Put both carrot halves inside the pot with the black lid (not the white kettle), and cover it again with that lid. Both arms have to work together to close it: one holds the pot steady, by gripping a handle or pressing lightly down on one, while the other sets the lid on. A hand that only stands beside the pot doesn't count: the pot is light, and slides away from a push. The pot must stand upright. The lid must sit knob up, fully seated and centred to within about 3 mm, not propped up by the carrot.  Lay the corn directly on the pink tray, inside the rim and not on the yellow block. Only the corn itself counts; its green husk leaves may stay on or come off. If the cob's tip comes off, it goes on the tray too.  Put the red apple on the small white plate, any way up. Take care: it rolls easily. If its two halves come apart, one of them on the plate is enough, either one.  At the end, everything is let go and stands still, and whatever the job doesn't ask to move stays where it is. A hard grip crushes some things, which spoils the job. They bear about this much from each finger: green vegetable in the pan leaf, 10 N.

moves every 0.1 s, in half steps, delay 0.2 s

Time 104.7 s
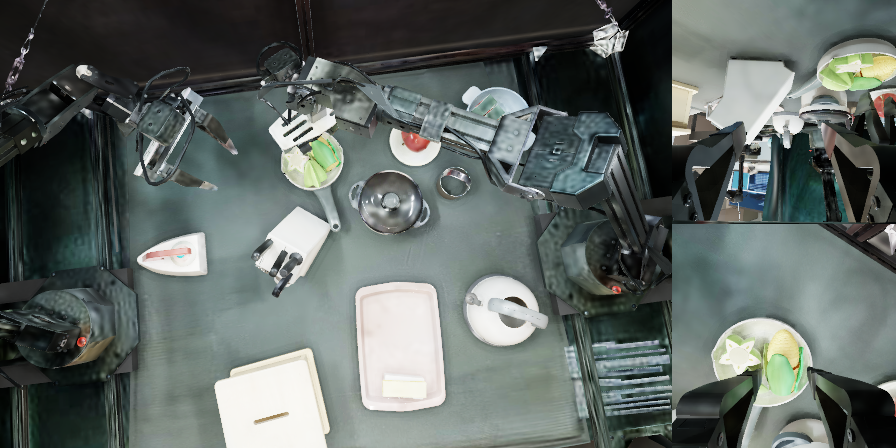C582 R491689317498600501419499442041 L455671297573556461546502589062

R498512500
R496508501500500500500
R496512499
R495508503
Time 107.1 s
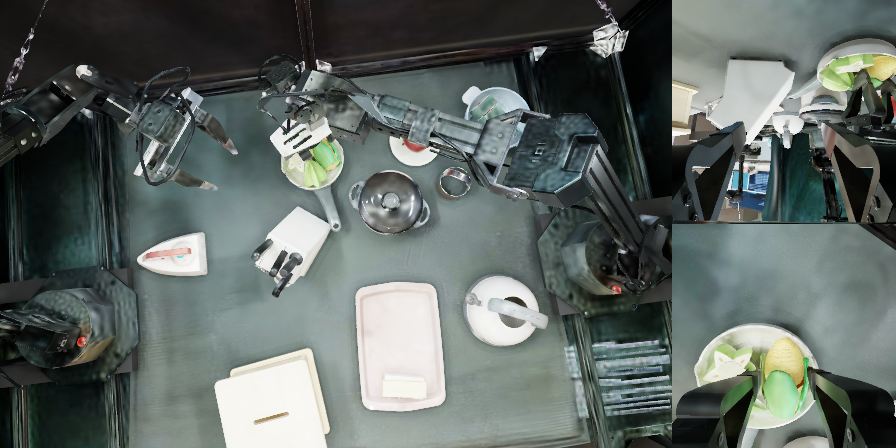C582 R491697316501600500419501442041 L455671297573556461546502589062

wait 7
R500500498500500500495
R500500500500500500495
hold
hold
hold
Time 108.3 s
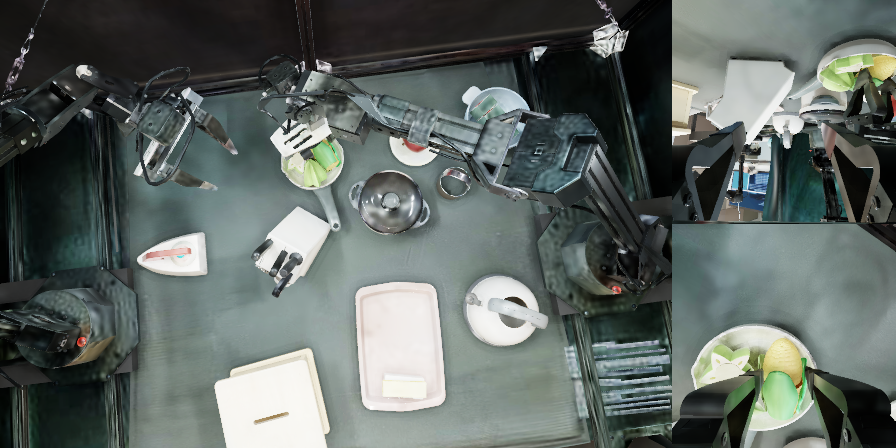C582 R492697317501600500419501442037 L455671297573556461546502589062

hold
R498498498500500502495
R498500498498500500495
hold
R498498500500500500507
hold
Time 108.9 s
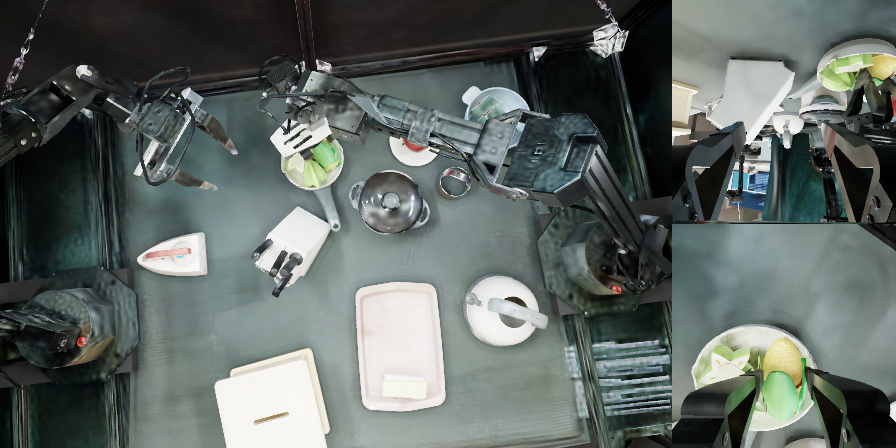C582 R492698316501600500419501442036 L455671297573556461546502589062

hold
hold
hold
hold
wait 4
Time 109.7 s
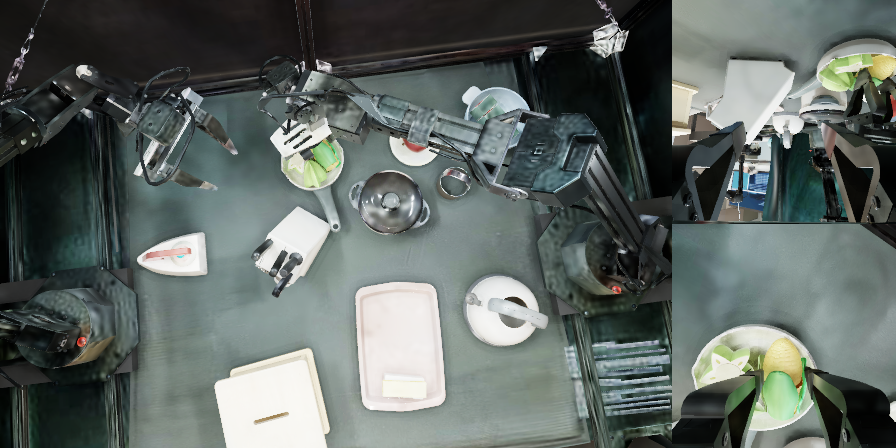C582 R492698316501600499419501442036 L455671297573556461546502589062

hold
hold
hold
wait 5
R502500500500500500507
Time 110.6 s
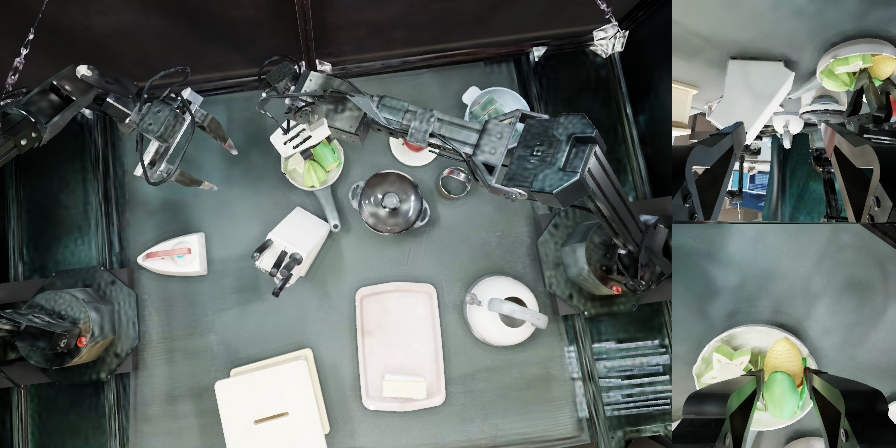C582 R491697316501600500419501442034 L455671297573556461546502589062

hold
hold
hold
hold
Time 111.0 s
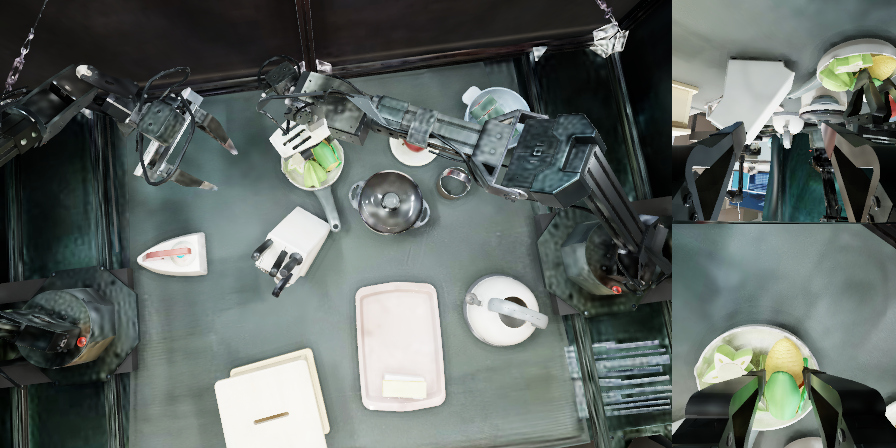C582 R491697316501600500419501442032 L455671297573556461546502589062

hold
R502500500500500500507
hold
R502484500
R502468500
R502440502
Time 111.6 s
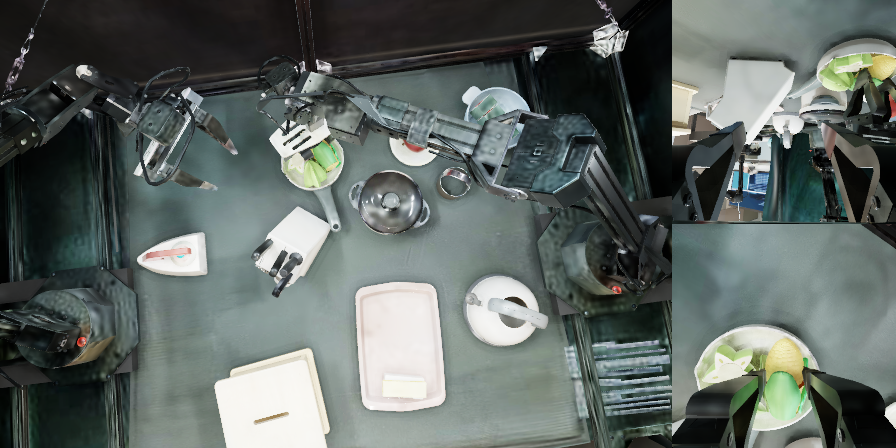C582 R492697316502600500419501442032 L455671297573556461546502589062

R497416504
R493378503
R494352501501500506500
R506350475503500507500
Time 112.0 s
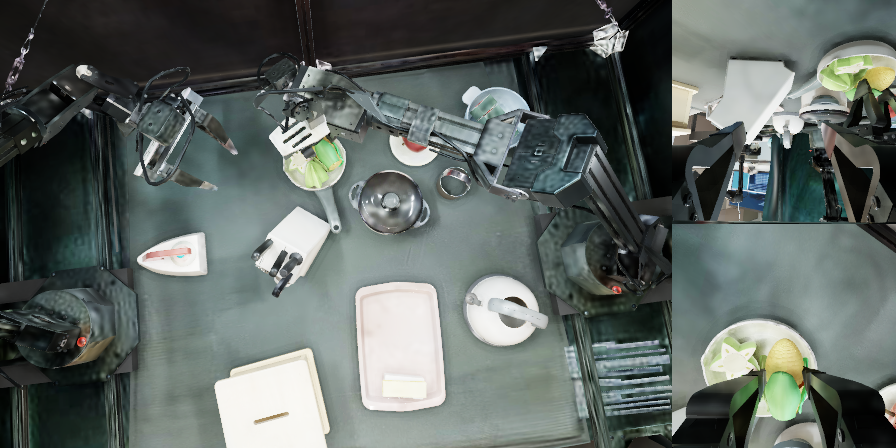C582 R492690316504600498419503441032 L455671297573556461546502589062

R520360446503500507500
R526398423503496509500
R531440414501492506500
R534466418499490504500
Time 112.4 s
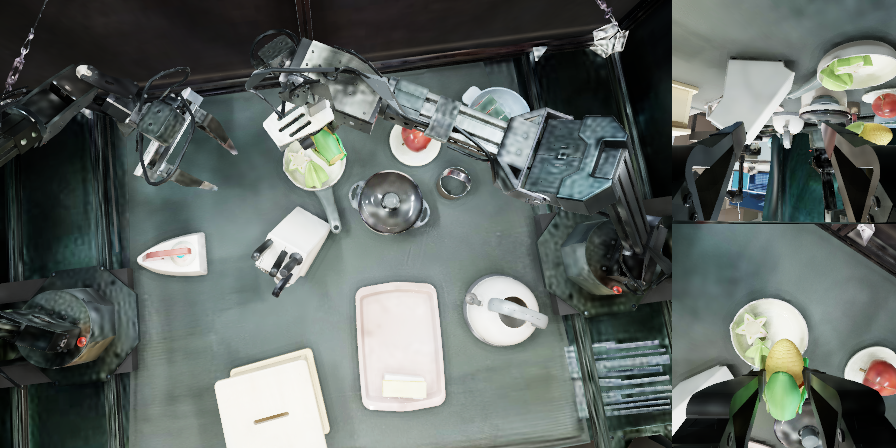C582 R495669309502600499419502442032 L455671297573556461546502589062

R526476445499494504500
R526482445499496504500
R530488438500496502500
R533488426502494502500
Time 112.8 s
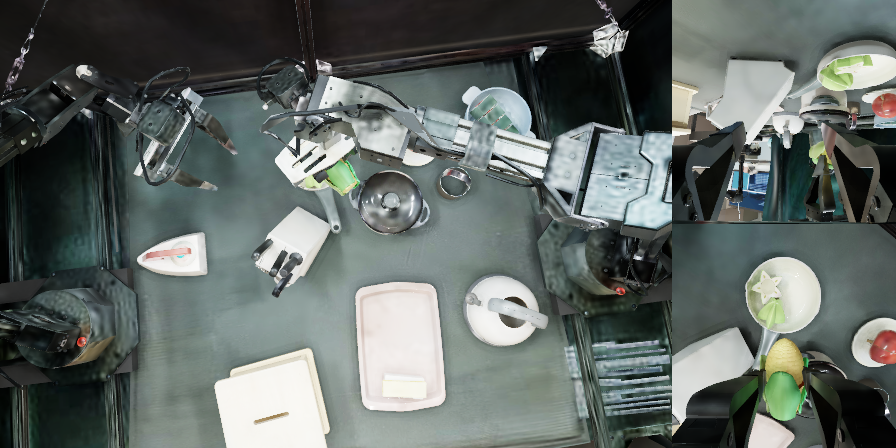C582 R499667297502600499422501438032 L455671297573556461546502589062

R525490441
R525490441499496504500
R532494438500496502500
R537494429
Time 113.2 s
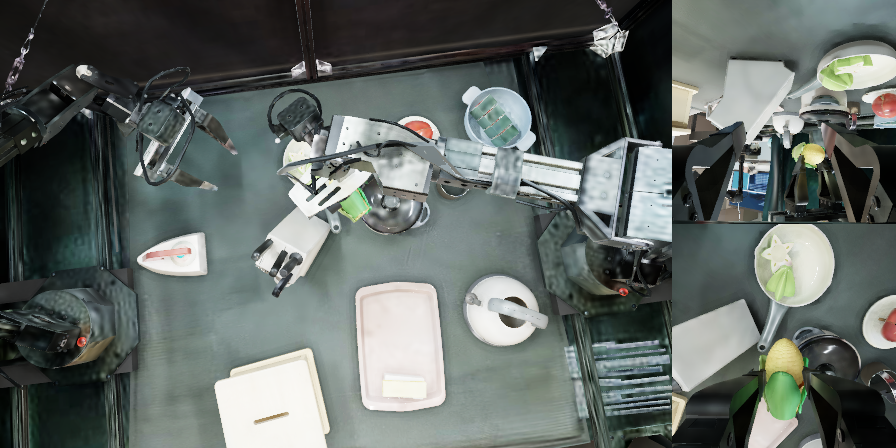C582 R504667285501600499424500436032 L455671297573556461546502589062

R527494441500494502500
R527494439500494502500
R530496438500496502500
R535498428500496502500
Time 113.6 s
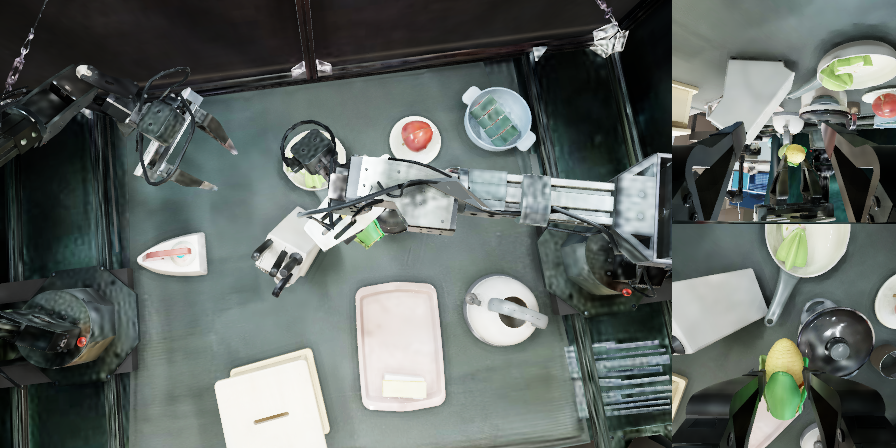C582 R509667275501600499425500434032 L455671297573556461546502589062

R527494441500494502500
R527498443
R531500440500496502500
R535500428
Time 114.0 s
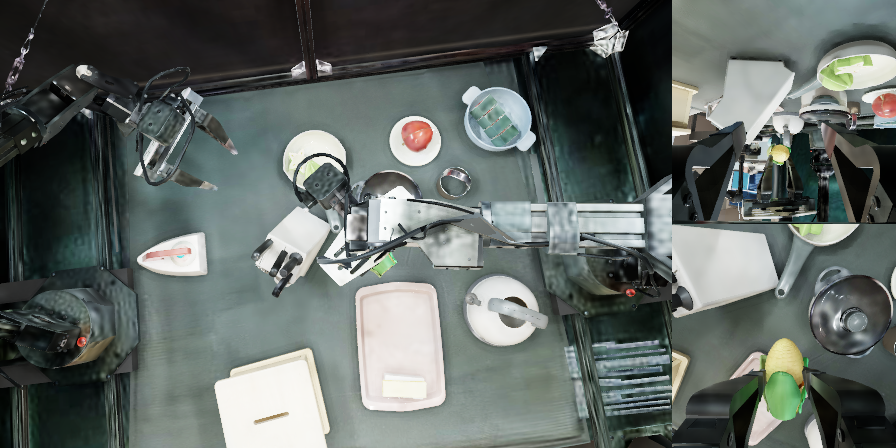C582 R513667264500600499427499432032 L455671297573556461546502589062

R527498443500494502500
R528504446500492500500
R531508442500494500500
R533510430500494502500
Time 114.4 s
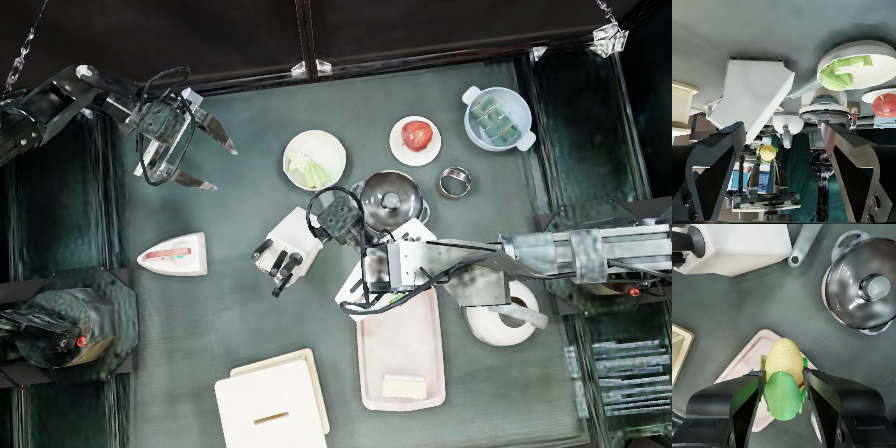C582 R518667254499600499429498430032 L455671297573556461546502589062

R536524424500492502500
R532534432500492502500
R528548448
R522556459
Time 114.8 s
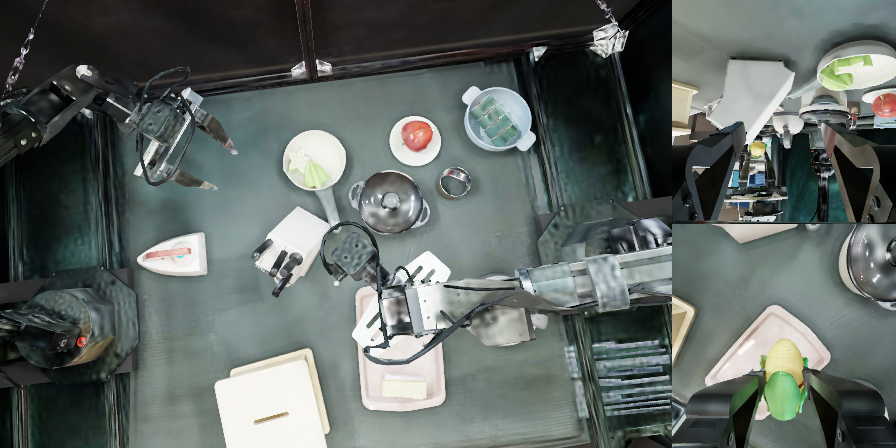C582 R524672240498600498432497427032 L455671297573556461546502589062

R514542476
R512546486
R509552493
R509556493
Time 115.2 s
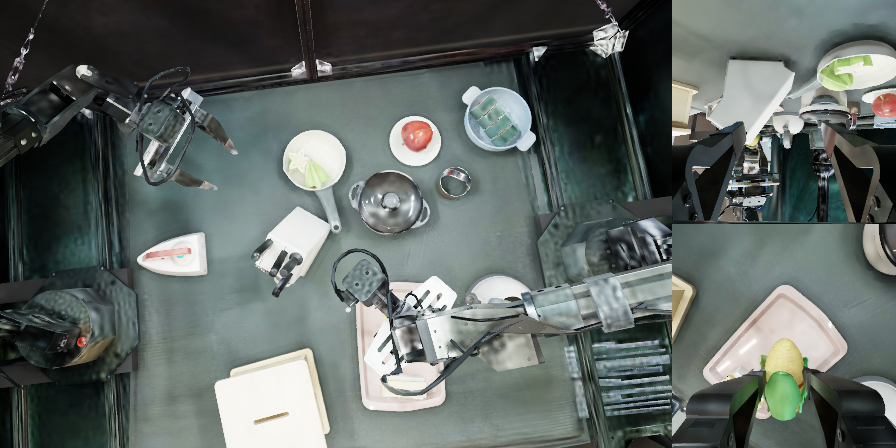C582 R525677235496600498432496427032 L455671297573556461546502589062

R509544495
R509538497
R508536499
R508534501
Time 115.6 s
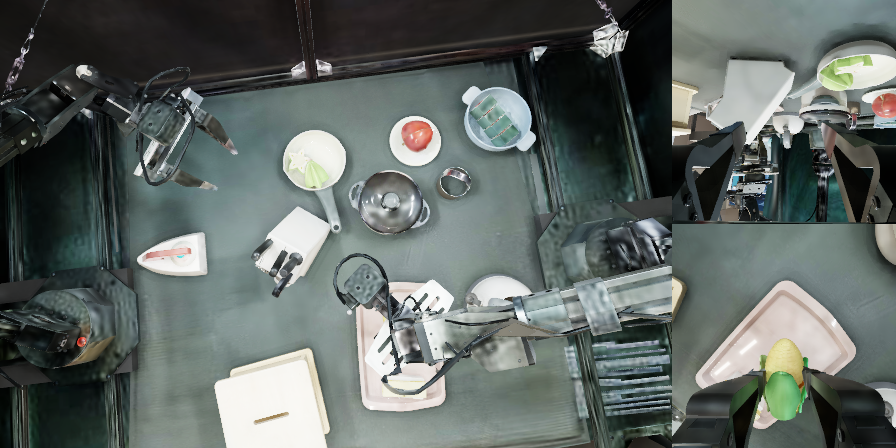C582 R526684234496600498432495427032 L455671297573556461546502589062

R508532501
R506530501
R506532501
R508532501
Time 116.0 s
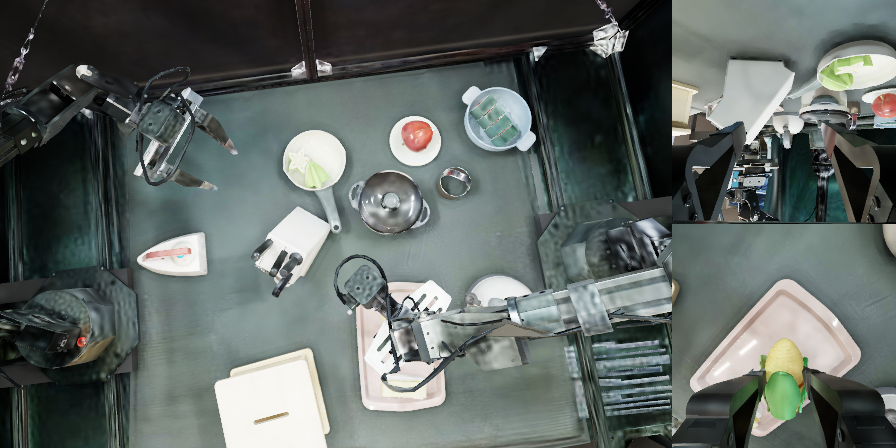C582 R526687234496600498432495427032 L455671297573556461546502589062

R508526501
R510520501
R508514501
R510514501503500494500
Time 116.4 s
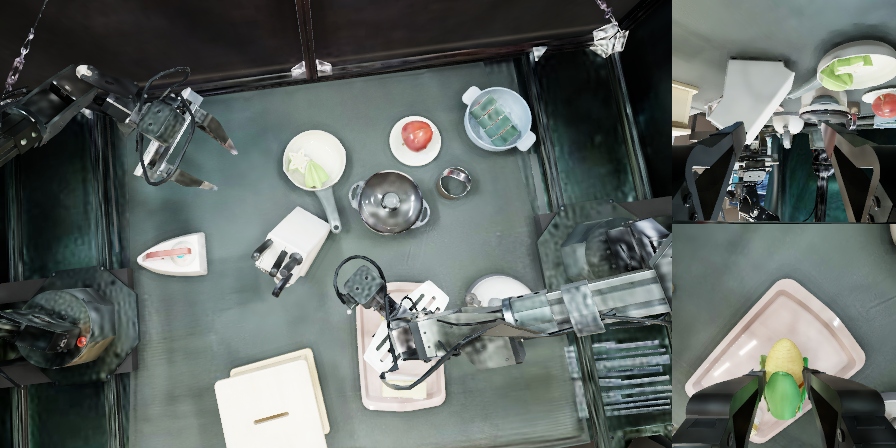C582 R526689234496600498432495427032 L455671297573556461546502589062

R508514501
R508512499
R506510501
R508512501
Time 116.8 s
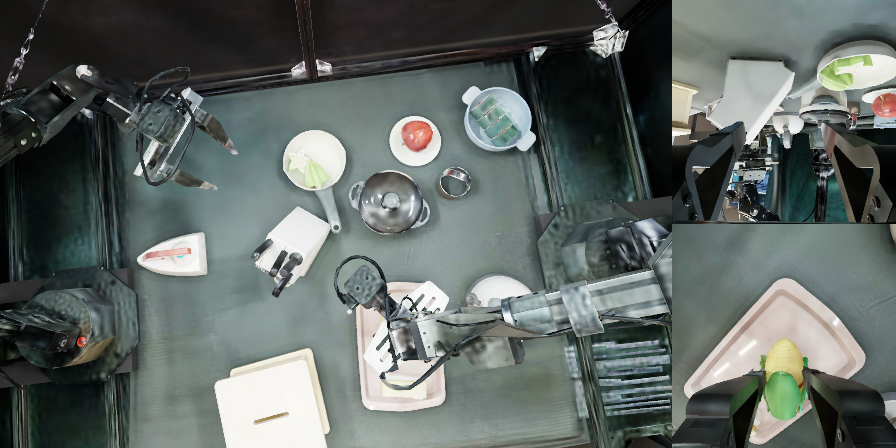C582 R526689234496600498432496427032 L455671297573556461546502589062

R506510501
R506510501
R506512501
R506512501
R506512501
R506512501
R506510501
R506510501
R506510501
R506510501
R504510501
R506510501
R506510501
R506510501
R506510501
R506510501
R506510501
R508512501
R506516501
R508522501503500494500
R508524501503498494500
R508526501503500494500
R508528501503500494500
R508528501503498494500
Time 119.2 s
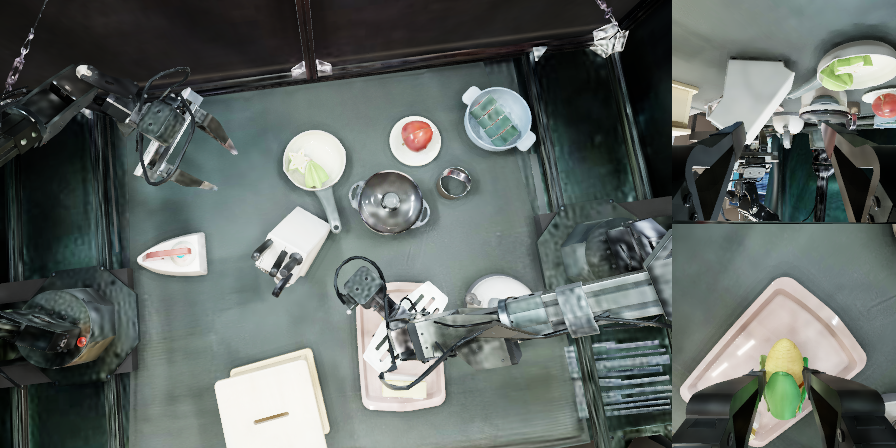C582 R526691234497600499432497427032 L455671297573556461546502589062

R510528501503498492500
R510528503501500492500
R510524501501500494500
R506520503
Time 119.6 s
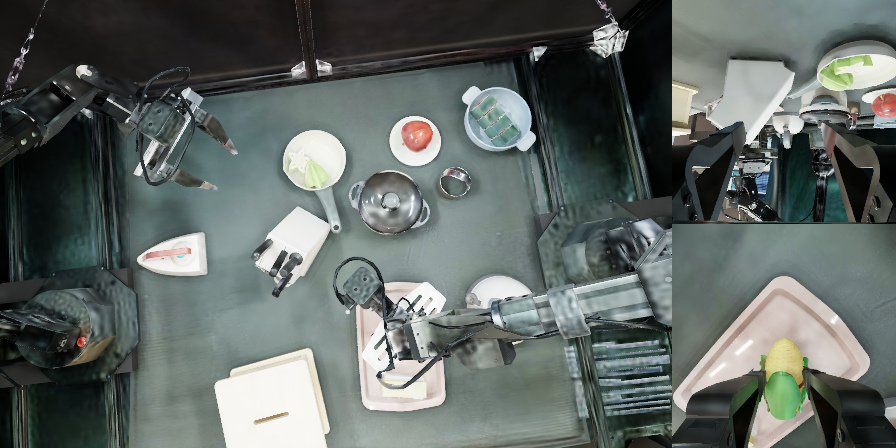C582 R526694234499600499432499427032 L455671297573556461546502589062

R508522503
R510522503503500494500
R510522503503498494500
R510522503503498494500
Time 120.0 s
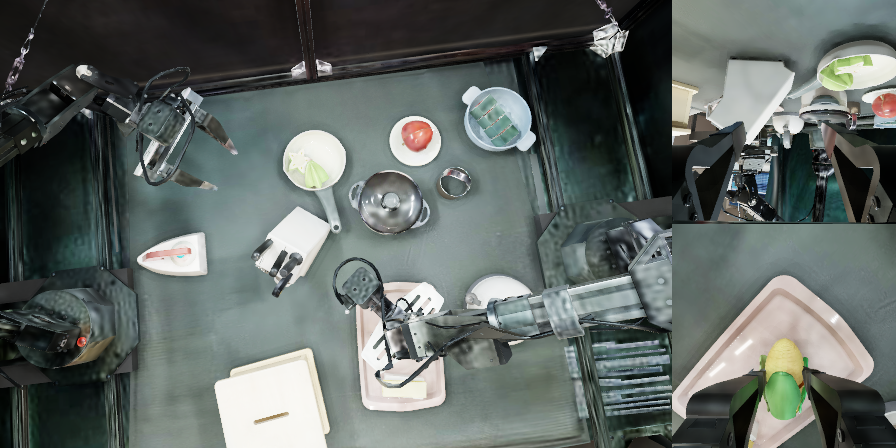C582 R526696234499600499432499427032 L455671297573556461546502589062

R510522503503498494500
R510522503501500494500
R508522501501500494500
R510522501503500494500
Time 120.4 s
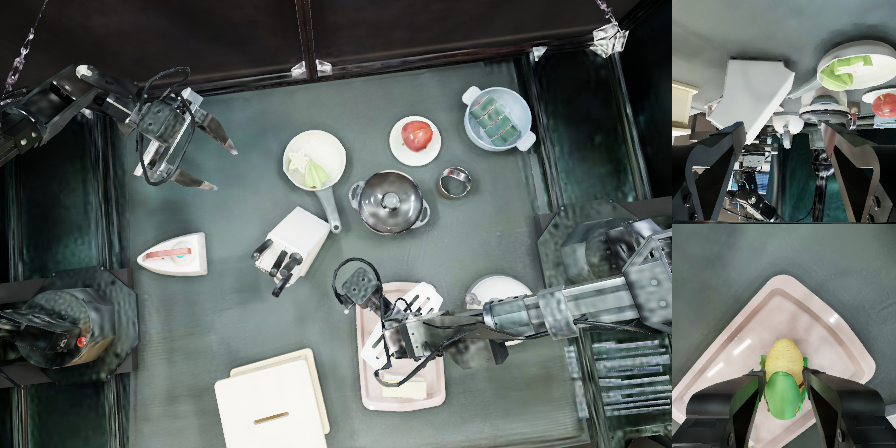C582 R526697234500600500432499427032 L455671297573556461546502589062

R500500500500500500500
hold
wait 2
R500502500500500500514
R502504500500500498513
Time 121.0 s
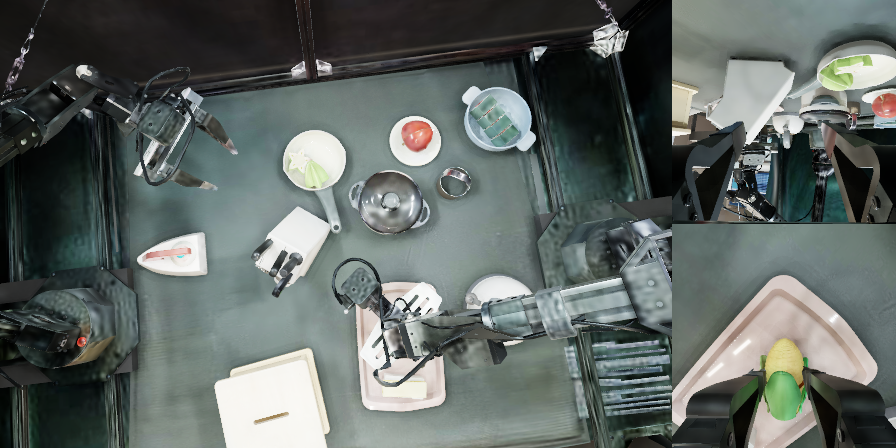C582 R526697234499600500432499427034 L455671297573556461546502589062

R502502500500500500508
hold
hold
hold
